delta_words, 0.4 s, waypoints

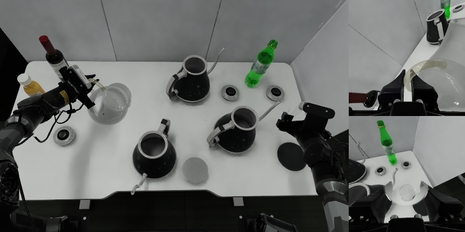R 409 643 320, 20 60 77, 97 1 -26, 67. L -242 646 453, 44 45 77, 57 52 -63, 11. Camera 850, 4 89 45, 100 -4 0

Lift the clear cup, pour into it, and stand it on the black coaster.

R right 59 down 82 near 46 cw 17 close 2 L left 11 down 32 near 7 tipnear 10 ccw 5 tipright 18 close 11
